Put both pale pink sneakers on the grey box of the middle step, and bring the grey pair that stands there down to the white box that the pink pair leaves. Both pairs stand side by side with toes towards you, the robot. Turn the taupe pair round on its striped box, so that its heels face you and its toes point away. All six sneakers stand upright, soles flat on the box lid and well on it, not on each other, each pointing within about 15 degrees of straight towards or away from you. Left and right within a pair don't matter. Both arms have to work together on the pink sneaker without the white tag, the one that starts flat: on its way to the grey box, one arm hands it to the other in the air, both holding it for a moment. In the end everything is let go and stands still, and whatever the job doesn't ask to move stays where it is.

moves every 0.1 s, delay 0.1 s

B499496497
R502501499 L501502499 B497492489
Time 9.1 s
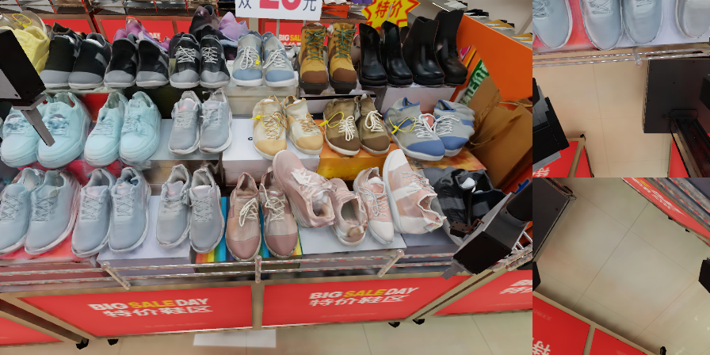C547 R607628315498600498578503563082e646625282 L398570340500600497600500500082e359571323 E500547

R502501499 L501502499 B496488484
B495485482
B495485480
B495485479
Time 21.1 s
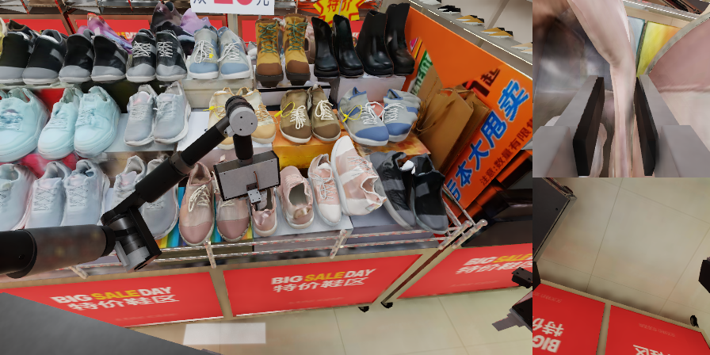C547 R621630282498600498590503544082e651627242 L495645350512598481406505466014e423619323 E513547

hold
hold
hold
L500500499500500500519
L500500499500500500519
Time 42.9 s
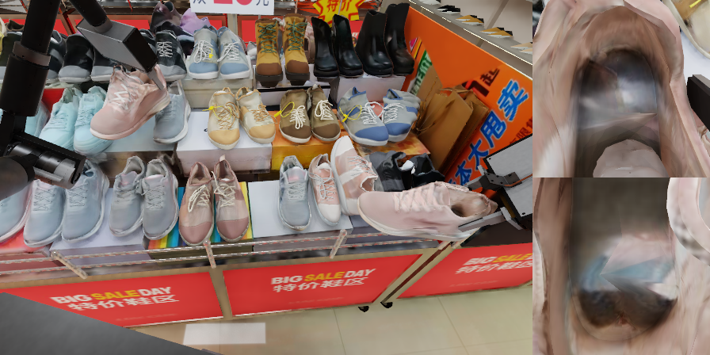C547 R600604324450586510519500598074e639615270 L420584414517591538590502456067e378586340 E513547

L442502526500473500490
L453510521500477500490
L463518516500482500490
L477529511499490500490
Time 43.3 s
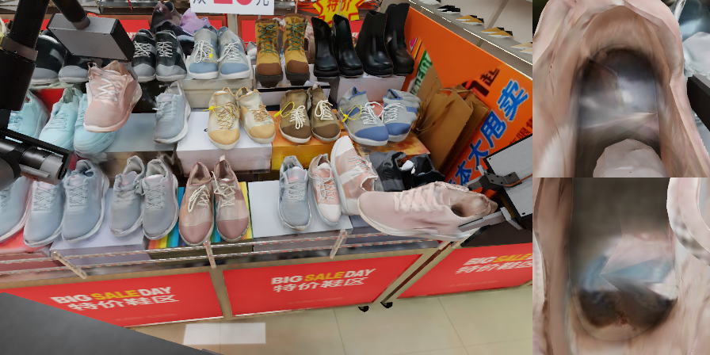C547 R600604324450586510519500598074e639615270 L396588426501591542600501496067e372586338 E513547

L488537507499495500490
L495541507
L499544507e491520488
L499537508e492513491
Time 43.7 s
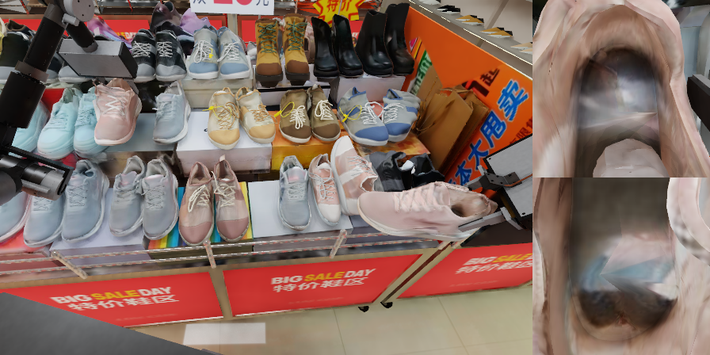C547 R600604324450586510519500598074e639615270 L393605430499591542600501501067e370592335 E513547

L497529509
L498518512
L498511514
L498506513
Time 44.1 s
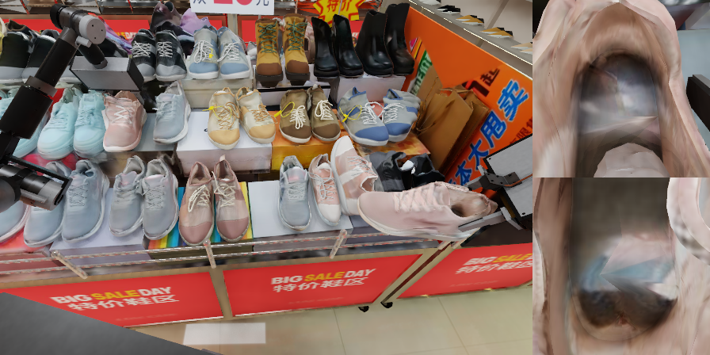C547 R600604324450586510519500598074e639615270 L392613435499591542600500502067e369595334 E513547

L498504511
L499501508
L499500505
L499500502
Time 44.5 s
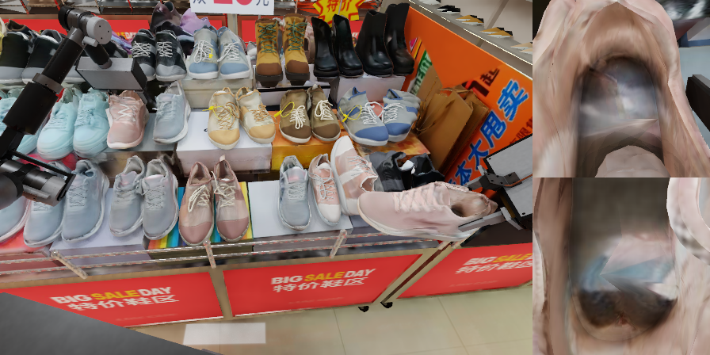C547 R600604324450586510519500598074e639615270 L392614438499591542600500502067e371593335 E513547

hold
hold
hold
L500500500500501501516
L500500500500501501516
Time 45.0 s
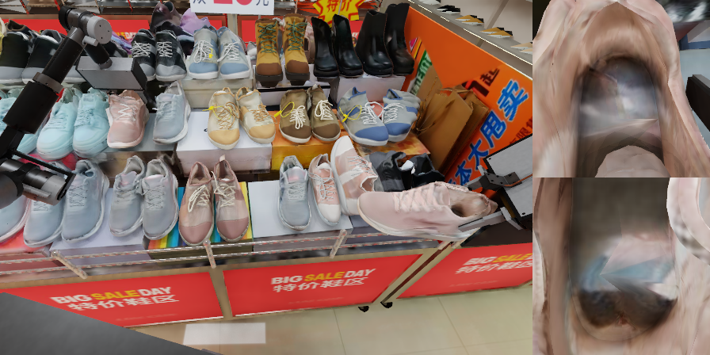C547 R600604324450586510519500598074e639615270 L391614439499591542600501500074e371593335 E513547

L500500500500500500508
hold
hold
hold
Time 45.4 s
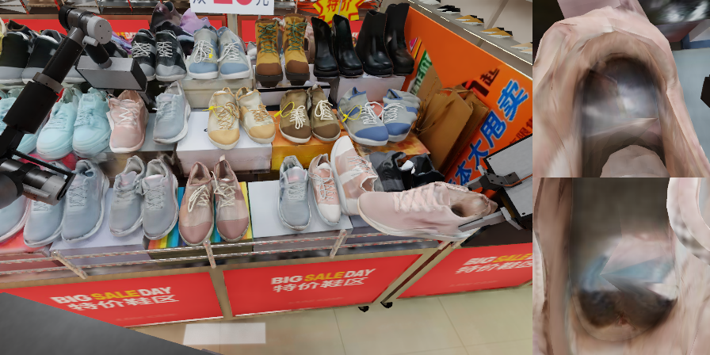C547 R600604324450586510519500598074e639615270 L391614439499591542600501500084e371592335 E513547

L500495498
L500489495
L500478490
L501468486
L511464486502500500500
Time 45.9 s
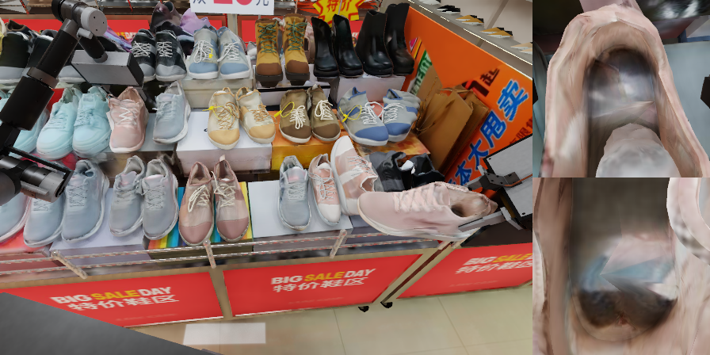C547 R600604324450586510519500598074e639615270 L391608435498591541600502500084e371591336 E513547

L519463485503500500500
L532469488505500500500
L541476492506500500500
L548486497507501500500
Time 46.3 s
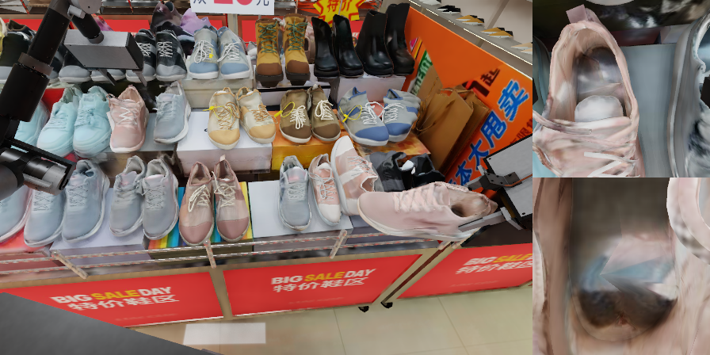C547 R600604324450586510519500598074e639615270 L403592429498588547600501502084e375589338 E513547

L551494501507501500500
L541502503505501500500
L529507505503500500500
L516509506
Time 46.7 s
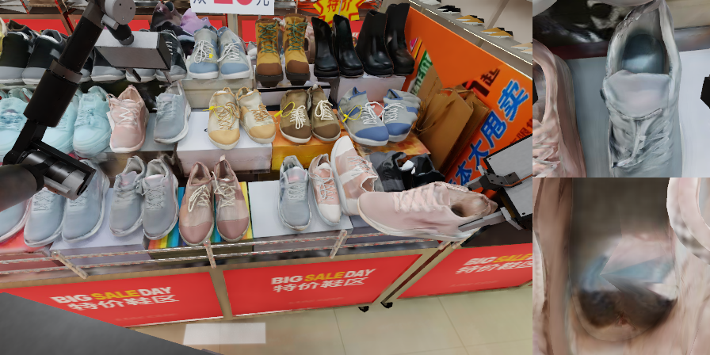C547 R600604324450586510519500598074e639615270 L421591430498584555600501502084e383591340 E513547

L506508506
L502505502
L501502500
hold
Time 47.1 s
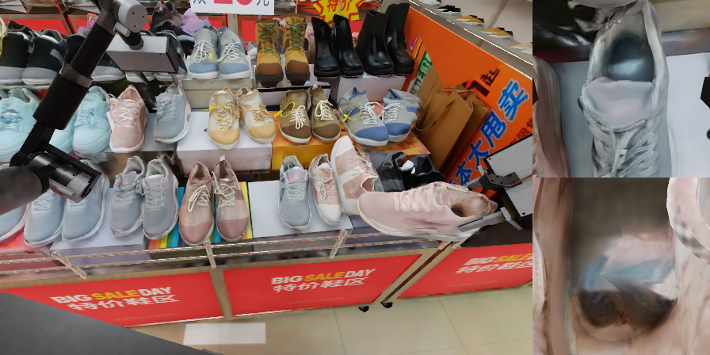C547 R600604324450586510519500598074e639615270 L422593432498584555600501501084e385592340 E513547

Le495499500
L501504503500499499500
L502508506500498499500
L503516511500497500500e508507499
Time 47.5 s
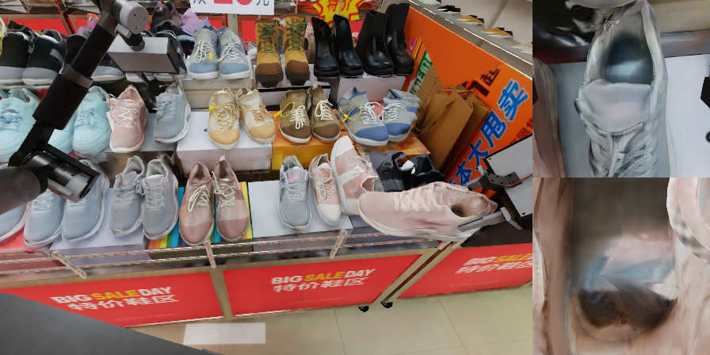C547 R600604324450586510519500598074e639615270 L423595433498584555600500503084e385592340 E513547

L504523516500497500500
L503529518
L500530520
L499527517
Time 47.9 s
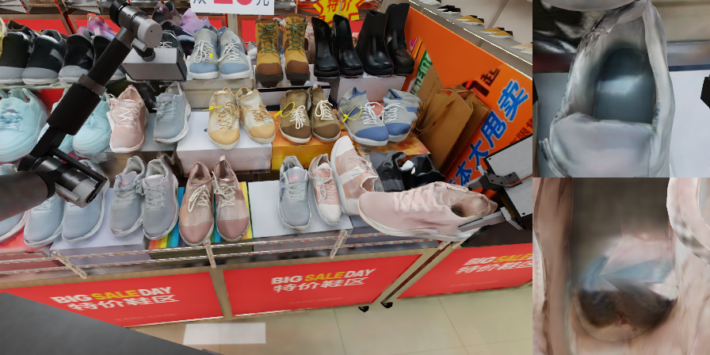C547 R600604324450586510519500598074e639615270 L424606441497583555600500506084e387595339 E513547

L499523514
L500516510
L500512507
L499507504
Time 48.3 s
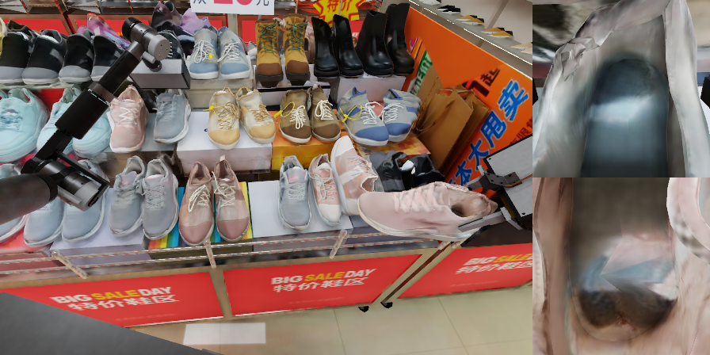C547 R600604324450586510519500598074e639615270 L424613446497583555600500506084e388596339 E513547

L500503501
L500501500500500499460
L500501500500500499460
L500500501500499500460
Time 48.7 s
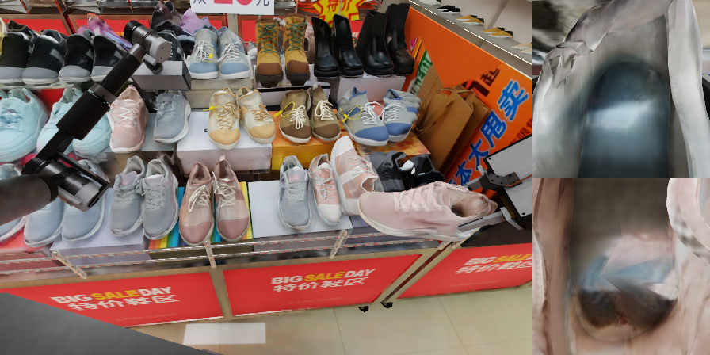C547 R600604324450586510519500598074e639615270 L424614446497583555600500506073e388596339 E513547

L501500500500500500460
L500501500500500500460
L500498497
L501497493
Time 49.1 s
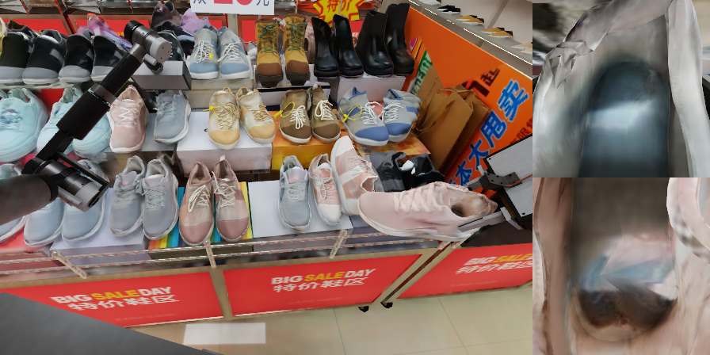C547 R600604324450586510519500598074e639615270 L423614446497583555600500506073e388596339 E513547

L500492487
L501487483
L501477477
L502468471
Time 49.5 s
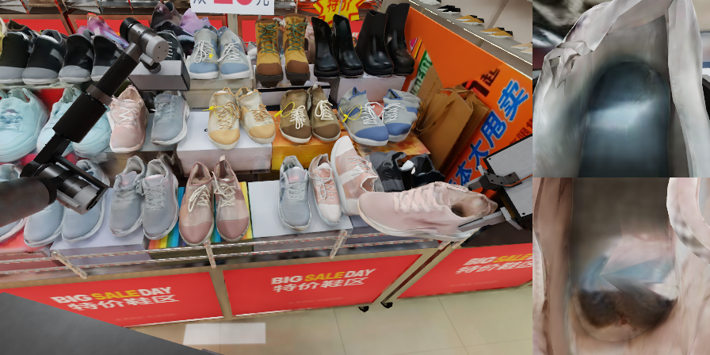C547 R600604324450586510519500598074e639615270 L424610439496584554600501506073e387597338 E513547

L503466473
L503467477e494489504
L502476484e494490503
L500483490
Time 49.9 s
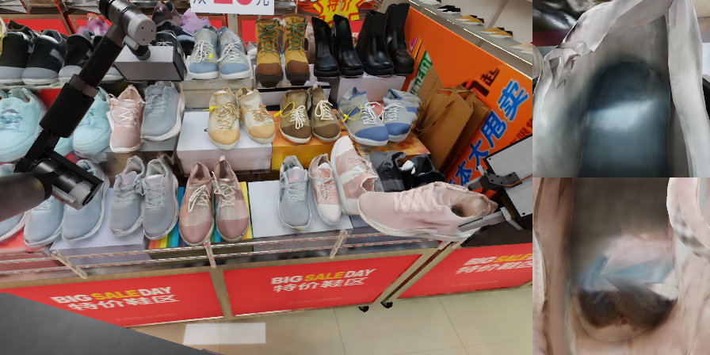C547 R600604324450586510519500598074e639615270 L425595428497583555600500506049e385595339 E513547

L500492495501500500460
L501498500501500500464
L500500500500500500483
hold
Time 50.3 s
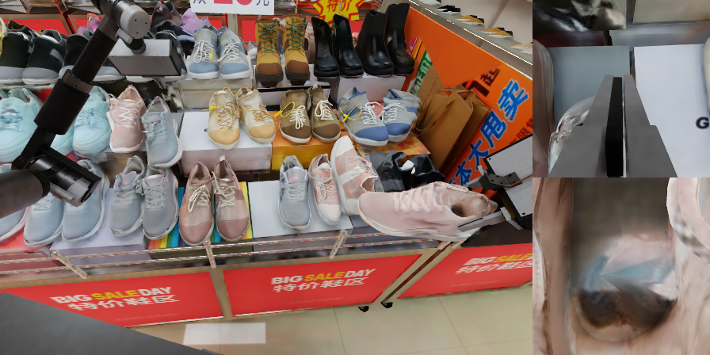C547 R600604324450586510519500598074e639615270 L425593426497583555600500506000e385593339 E513547

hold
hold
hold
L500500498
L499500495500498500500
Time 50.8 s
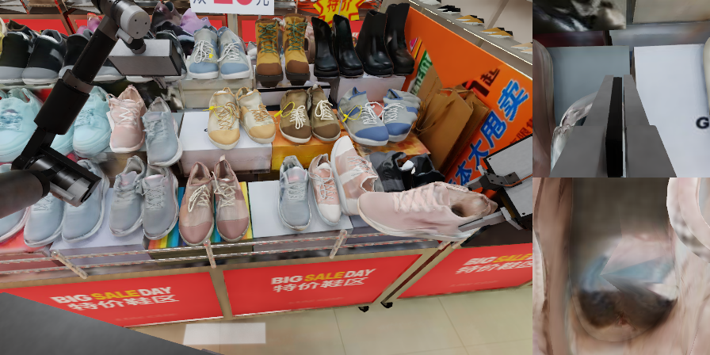C547 R600604324450586510519500598074e639615270 L425593426497583555600500506000e385594339 E513547

L498500490500496501540
L497500486500495502540
L497500482500494502540
L496500480499494502540
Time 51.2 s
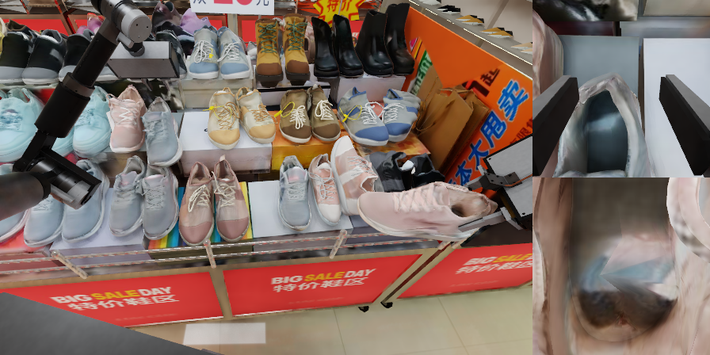C547 R600604324450586510519500598074e639615270 L423593421491583555599502513049e385595339 E513547

L496500479499493502525
L496500477500492502506
L497500480500494502500
L498501484500495502500
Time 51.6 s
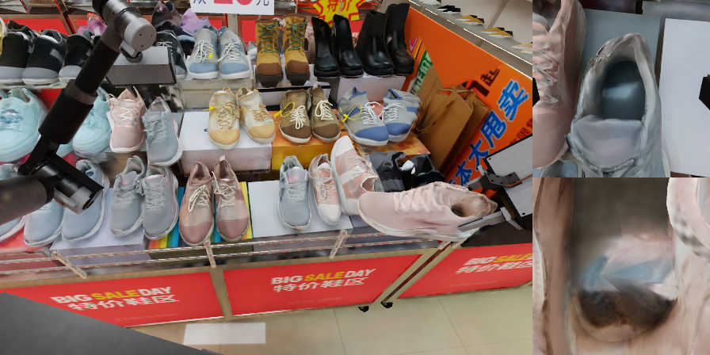C547 R600604324450586510519500598074e639615270 L421593412483583553597505524082e386596338 E513547

L498500490500496501500
L499500494
L500500497
hold
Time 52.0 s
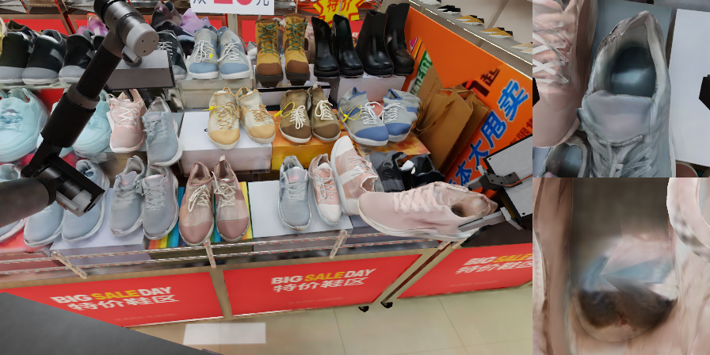C547 R600604324450586510519500598074e639615270 L420593408479583552596506528082e387598338 E513547

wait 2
L500504502500500499500
L500509504500500497500
L499517508500500496500
L498522512501500496500
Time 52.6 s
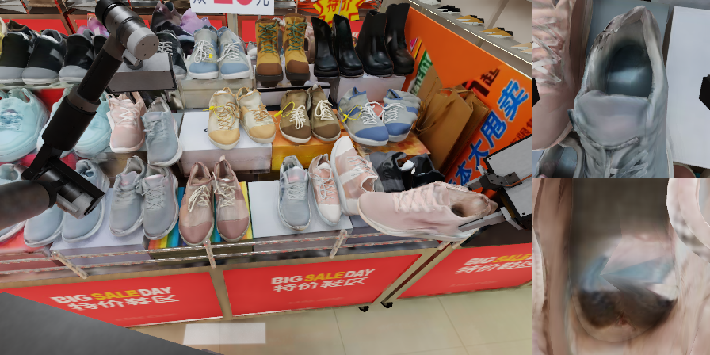C547 R600604324450586510519500598074e639615270 L421596409482583552596504528082e387600337 E513547

L497527514
L495532515500500499500
L495529514
L495525512
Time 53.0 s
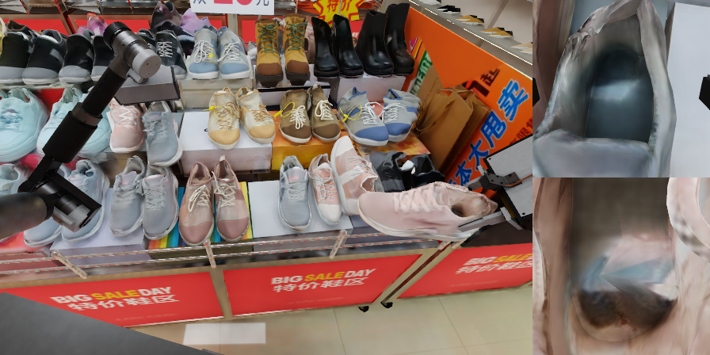C547 R600604324450586510519500598074e639615270 L420609416485583553596500527082e384606333 E513547

L496518509
L497512506
L499506503
L499502501
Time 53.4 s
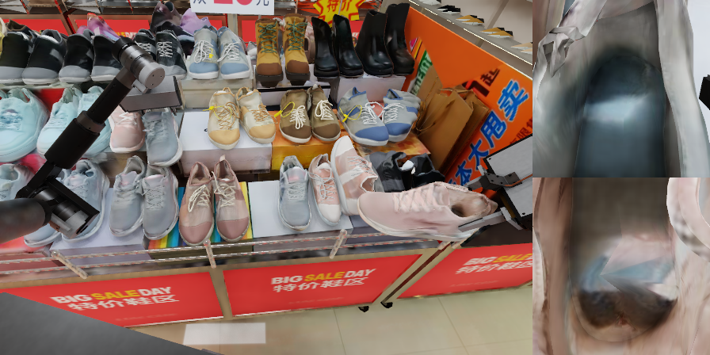C547 R600604324450586510519500598074e639615270 L419614419485583553596500528082e382608331 E513547

L500501501500500500460
L500501500500500500460
L500500500500500500460
L500500500499500500460
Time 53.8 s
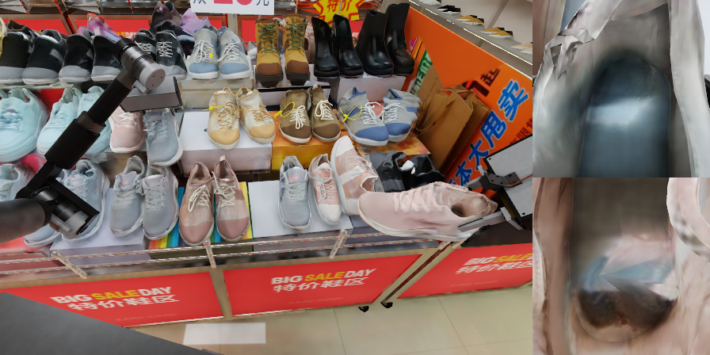C547 R600604324450586510519500598074e639615270 L419614419485583553596500528074e382608331 E513547

L500500500500500500460
L500496500
L500493499
L500486499
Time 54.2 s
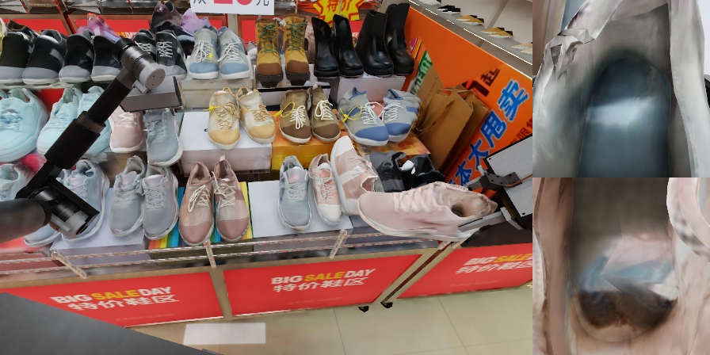C547 R600604324450586510519500598074e639615270 L418614419484584552596500528074e383607332 E513547

L501480499
L503471498
L503465496
L504467496
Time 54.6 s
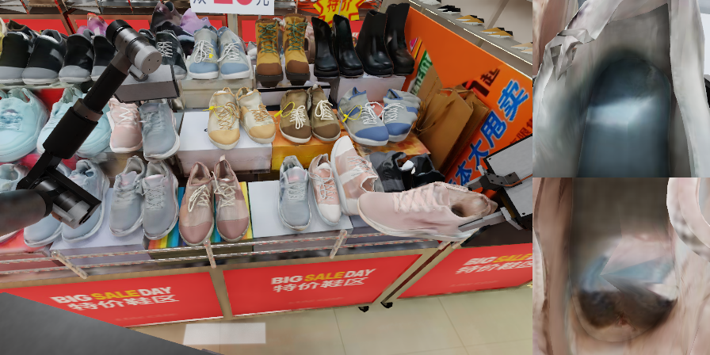C547 R600604324450586510519500598074e639615270 L419603418484584552596501528074e384602335 E513547

L505470497
L504478498e502483508
L502485499e499488506
L500492499
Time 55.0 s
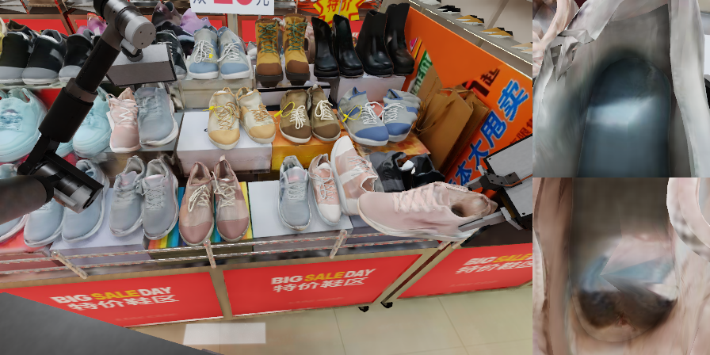C547 R600604324450586510519500598074e639615270 L420593417485584552596500528074e386596338 E513547

L501498500
hold
hold
L506499497
L512499494500502500490
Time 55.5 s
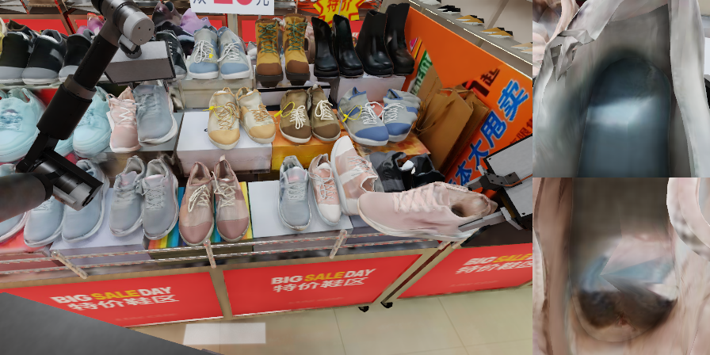C547 R600604324450586510519500598074e639615270 L420592416484584552596500528074e387595339 E513547

L525498488500505500490
L536497483500506500490
L548497479500507501490
L555497475500508501490
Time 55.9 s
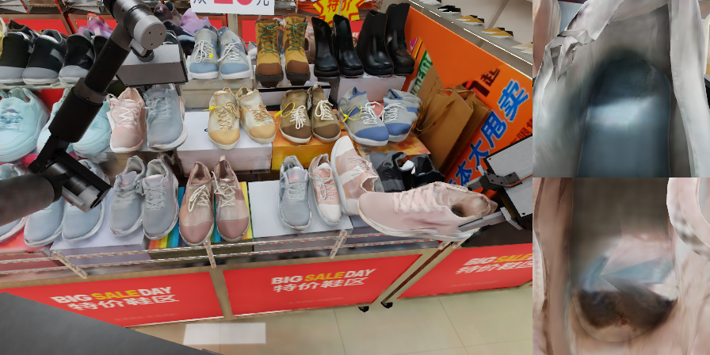C547 R600604324450586510519500598074e639615270 L435592409488584553598501521074e395596340 E513547

L554501475500507501490
L551505477500505501490
L554511476500504501490
L555516475500503502490
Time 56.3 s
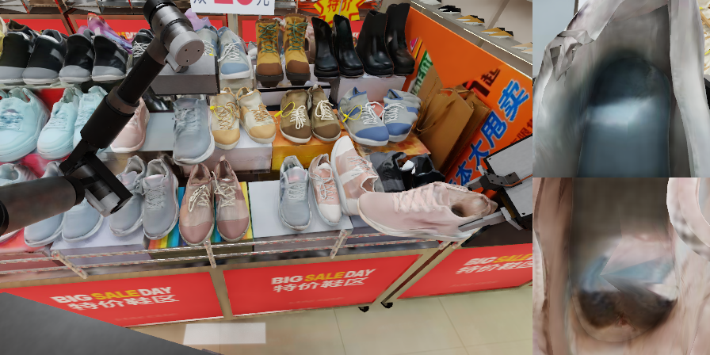C547 R600604324450586510519500598074e639615270 L458593398491583555599502513074e409597340 E513547

L556520474500503502490e533504496
L556521475500503502490e533502495
L553522477499502502490
L552523477499502502490
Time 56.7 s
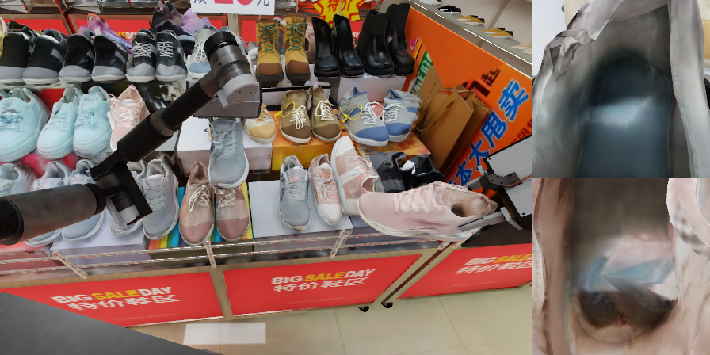C547 R600604324450586510519500598074e639615270 L482602388490583555599505510074e423599337 E513547

L545529484
L537535491
L524541499500501501490
L515546504
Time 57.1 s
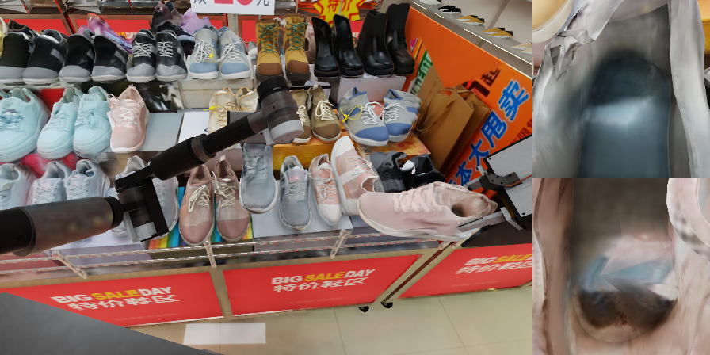C547 R600604324450586510519500598074e639615270 L498616384491583555600506507074e432604332 E513547

L508544506
L503541506
L500536505
L499531505e499517488
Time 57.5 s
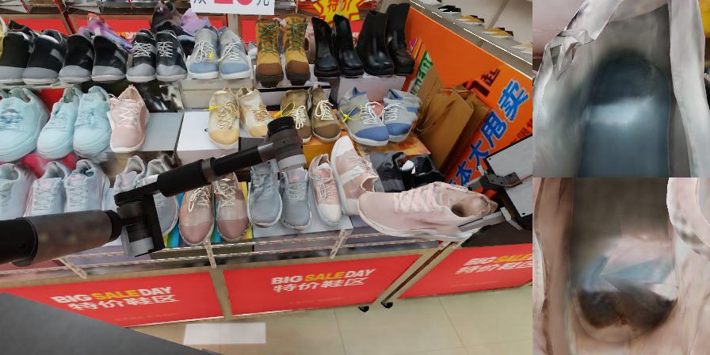C547 R600604324450586510519500598074e639615270 L500633386490583555599507508074e431610329 E513547

L499522504e503515488
L500516500
L500509500
L500505501
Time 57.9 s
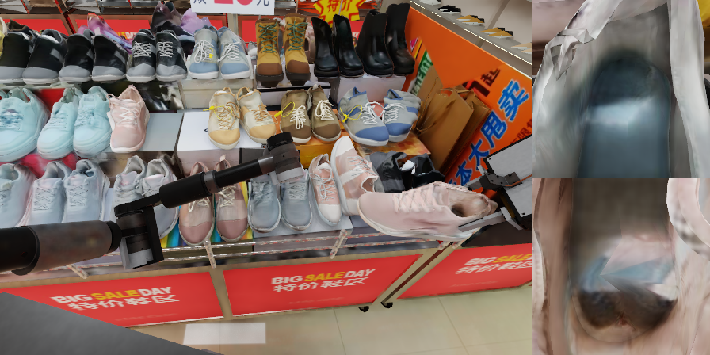C547 R600604324450586510519500598074e639615270 L500642388490583555599507507074e430616325 E513547

L500502501e505504495
Le505504495
hold
hold
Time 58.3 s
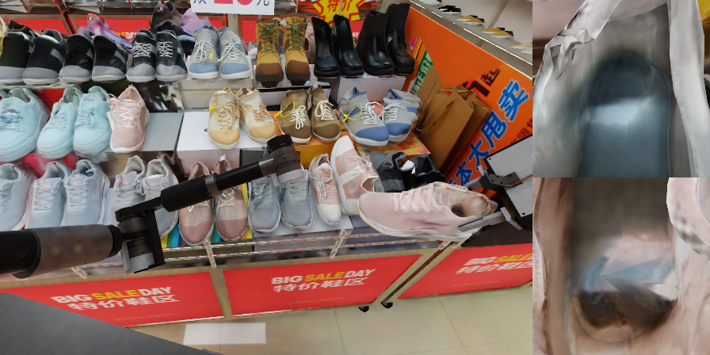C547 R600604324450586510519500598074e639615270 L500642388490583555599507507074e431617324 E513547

hold
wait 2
L500500500500500500514
L500500500500500500509
hold
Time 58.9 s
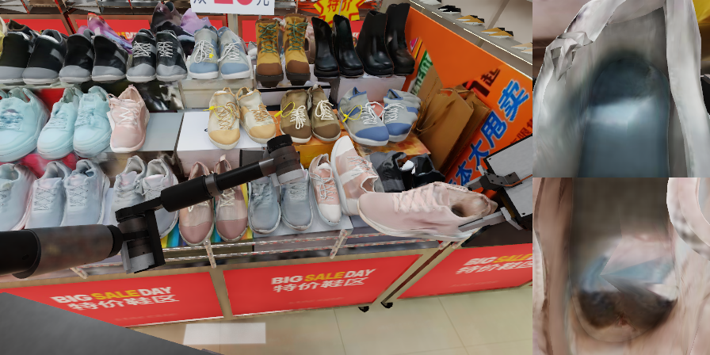C547 R600604324450586510519500598074e639615270 L500642388490583555599507507082e431617324 E513547

hold
hold
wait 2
L501496497
L501492494
